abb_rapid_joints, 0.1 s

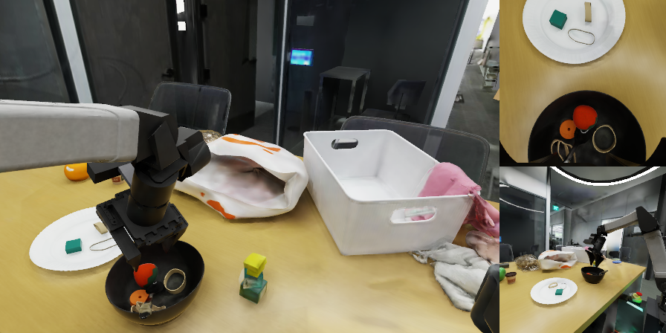R joints -8 111 94 -68 -29 -76, 380 -8 108, 15 47 -87, 94 -35 -2, 57. Camera 90 -300 483, 83 32 -46, 37 -93 1
MoveAbsJ [-7.9,110.8,94.1,-67.9,-28.8,-75.7], vmax, fine, tool0;
g_MoveTo 56.7;

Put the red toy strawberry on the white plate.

MoveAbsJ [-7.4,111.7,93.0,-65.4,-29.0,-75.8], vmax, fine, tool0;
g_MoveTo 56.3;
